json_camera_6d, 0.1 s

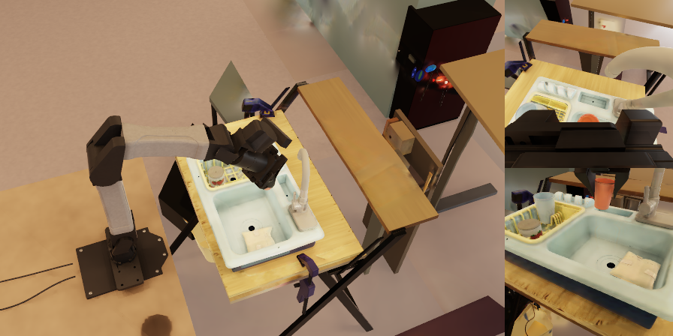R 35 32 1342, 54 17 82, 59 62 -52, 37. Camera 1192, 0 -65 -76
{"arm": {"position": [0.035, 0.032, 1.342], "rotation": [0.601, -0.765, -0.232, 0.590, 0.621, -0.517], "gripper": 0.037}}

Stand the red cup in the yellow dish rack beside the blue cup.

{"arm": {"position": [-0.009, -0.004, 1.349], "rotation": [0.555, -0.822, -0.129, 0.723, 0.553, -0.414], "gripper": 0.026}}
